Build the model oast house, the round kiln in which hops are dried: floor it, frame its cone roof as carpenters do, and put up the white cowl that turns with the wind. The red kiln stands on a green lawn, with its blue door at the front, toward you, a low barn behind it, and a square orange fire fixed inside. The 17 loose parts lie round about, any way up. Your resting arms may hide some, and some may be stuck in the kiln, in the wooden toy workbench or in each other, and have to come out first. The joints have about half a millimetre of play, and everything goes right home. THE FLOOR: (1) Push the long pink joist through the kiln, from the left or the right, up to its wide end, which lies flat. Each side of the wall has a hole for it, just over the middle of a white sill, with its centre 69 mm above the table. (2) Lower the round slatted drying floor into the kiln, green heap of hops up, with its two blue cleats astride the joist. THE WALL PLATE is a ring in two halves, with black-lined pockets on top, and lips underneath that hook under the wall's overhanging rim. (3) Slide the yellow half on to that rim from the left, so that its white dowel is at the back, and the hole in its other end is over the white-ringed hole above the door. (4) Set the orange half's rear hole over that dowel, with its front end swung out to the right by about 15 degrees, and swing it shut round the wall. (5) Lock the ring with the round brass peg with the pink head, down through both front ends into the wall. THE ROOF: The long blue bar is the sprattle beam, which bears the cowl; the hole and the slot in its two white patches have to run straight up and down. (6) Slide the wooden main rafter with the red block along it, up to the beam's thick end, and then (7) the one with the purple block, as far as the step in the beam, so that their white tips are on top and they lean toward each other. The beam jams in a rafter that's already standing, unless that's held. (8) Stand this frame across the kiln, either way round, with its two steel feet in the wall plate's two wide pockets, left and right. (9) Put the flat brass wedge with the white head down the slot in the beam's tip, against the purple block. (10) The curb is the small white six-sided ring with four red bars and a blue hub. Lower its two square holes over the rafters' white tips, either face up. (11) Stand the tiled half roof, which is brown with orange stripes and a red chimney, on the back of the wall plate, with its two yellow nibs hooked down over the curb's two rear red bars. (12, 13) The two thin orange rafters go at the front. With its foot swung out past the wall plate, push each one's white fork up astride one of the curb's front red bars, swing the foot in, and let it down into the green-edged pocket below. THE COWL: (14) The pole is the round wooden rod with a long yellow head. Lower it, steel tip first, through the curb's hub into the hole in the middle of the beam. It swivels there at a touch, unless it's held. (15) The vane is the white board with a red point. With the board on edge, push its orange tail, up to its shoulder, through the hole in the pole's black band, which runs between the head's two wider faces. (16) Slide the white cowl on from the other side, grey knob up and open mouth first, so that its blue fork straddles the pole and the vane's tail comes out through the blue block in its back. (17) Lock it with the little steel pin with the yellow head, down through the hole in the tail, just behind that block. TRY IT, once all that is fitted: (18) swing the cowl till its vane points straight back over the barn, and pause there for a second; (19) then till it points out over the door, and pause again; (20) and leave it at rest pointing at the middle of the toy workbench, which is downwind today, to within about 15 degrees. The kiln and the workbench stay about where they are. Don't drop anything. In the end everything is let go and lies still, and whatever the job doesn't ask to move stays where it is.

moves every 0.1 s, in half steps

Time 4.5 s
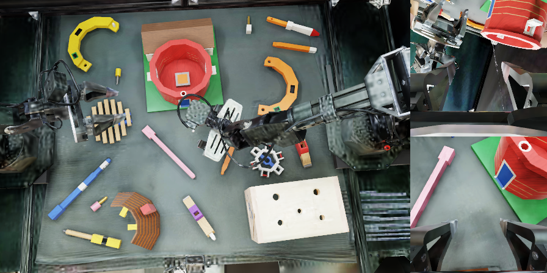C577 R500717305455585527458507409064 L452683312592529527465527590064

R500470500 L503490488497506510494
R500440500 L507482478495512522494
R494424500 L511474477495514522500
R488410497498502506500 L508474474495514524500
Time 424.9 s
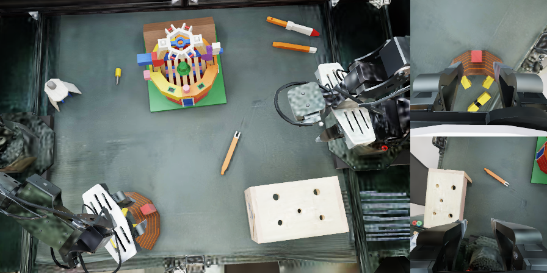C577 R554657289477596481523486404036 L464688250523596513553499415041

R548518533514512473500 L506528508
R548518533514514473500 L507530512502498500500
R546516531514514475500 L505530512
R529514520507508482500 L503516510
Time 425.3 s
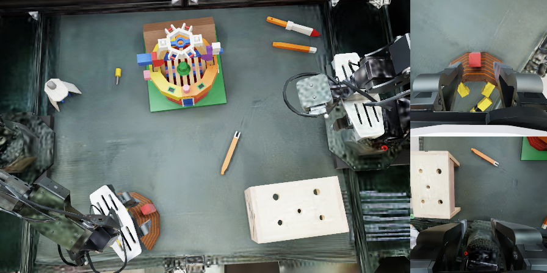C577 R562657295487599491514493401036 L465694250523596514552500414041

R525514514507506484500 L501504510
R523512513505508484500 L499496510
R523514511505508482500 L499494510
R519514509505506484500 L499494510
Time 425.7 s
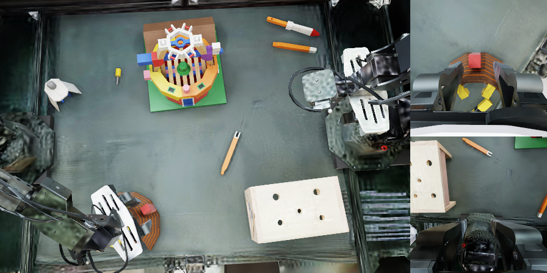C577 R566657298492600496509497400036 L465695250523596514552501414041

R516514507505504486500 L499492510
R514512505503504486500 L499492510
R514512505503504486500 L499492510
R514512503503504488500 L500492508
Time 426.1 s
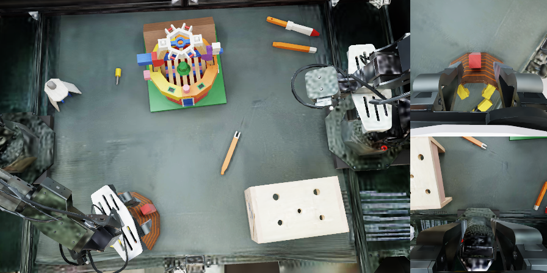C577 R569657300496600500506500400036 L465695250523596514552501414041

R510512503501504490500 L500492508
R504512498499502490500 L500492508
R500514496498500492500 L500492508
R498514496498500492500 L500492508
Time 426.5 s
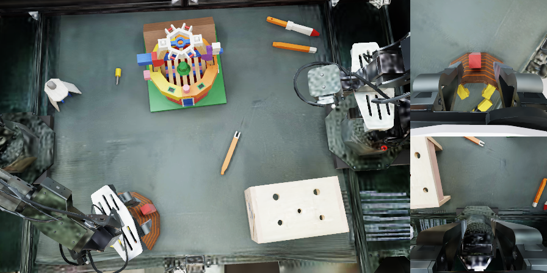C577 R570657301496600501505501400036 L465695250523596514552501414041

R498514496498500492500 L500492508
R498514494498500492500 L500492506
R498514494498500492500 L500494504
R498514494498498492500 L498496502
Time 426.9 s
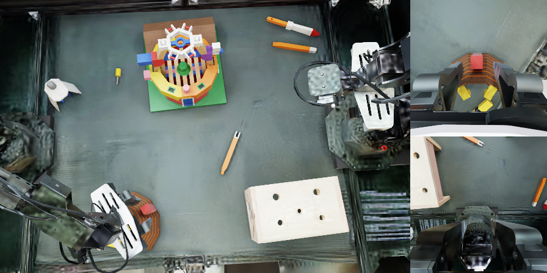C577 R570657301496600501504501400036 L465695251523596514553500415041

R498514494496498492500 L500496502
R498514494496498492500 L500494502
R498514494496498492500 L500496502
R498514494498498492500 L500496502
R498514494498500492500 L500496502
R498514492496498492500 L500496502
R498514492496498492500
R498514492496498492500
R498514494498498492500
R498514494498498492500
R498514492496498492500
R498514492496498492500
R498514492496498492500
R498514494498498492500
R498514494498498492500
R498514492496498492500
R498514492496498492500
R498514492496498492500
R498514494498498492500
R496514494498498492500
R498514492496498492500
R498514492496498492500
R498514492496498492500
R498514494498498492500
R496514494498498492500
R498514492496498492500 L504514502
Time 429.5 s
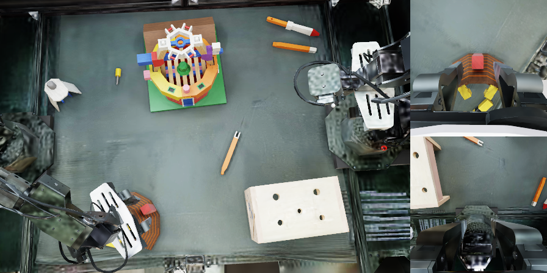C577 R570657301497600501504501400036 L465694251523596514553500415041

R498514492496498492500 L506528504
R498514492496498492500 L508536504
R498514494498498492500 L508534506
R498514494498498492500 L506530506
